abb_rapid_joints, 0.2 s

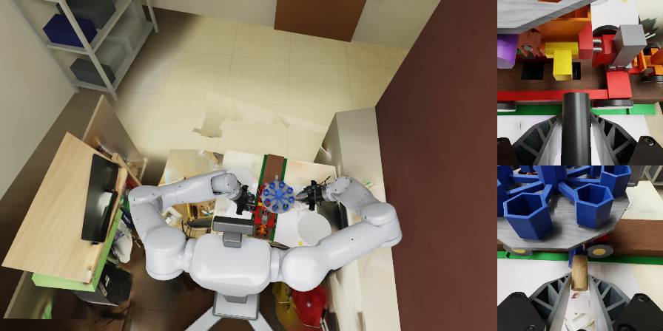R joints 12 -30 -60 -81 61 -24 46, 377 -244 103, 6 70 -71, 100 -8 1, 15. L joints 37 -53 -7 -100 -22 39 -42, 323 -32 60, -4 -49 -87, -100 9 -1, 28. Camera -155 -47 1355, 48 3 -88, 10 -99 2
T_ROB_R: MoveAbsJ [12.1,-30.2,-60.3,-81.1,60.6,-23.7,45.8], vmax, fine, tool0;
T_ROB_R: g_MoveTo 15.3;
T_ROB_L: MoveAbsJ [37.3,-52.9,-6.8,-99.6,-21.5,39.1,-41.9], vmax, fine, tool0;
T_ROB_L: g_MoveTo 28.1;

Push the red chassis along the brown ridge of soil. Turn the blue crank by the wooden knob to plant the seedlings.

T_ROB_R: MoveAbsJ [12.5,-29.9,-60.5,-81.9,60.0,-23.8,45.8], vmax, fine, tool0;
T_ROB_R: g_MoveTo 0.0;
T_ROB_L: g_MoveTo 17.2;
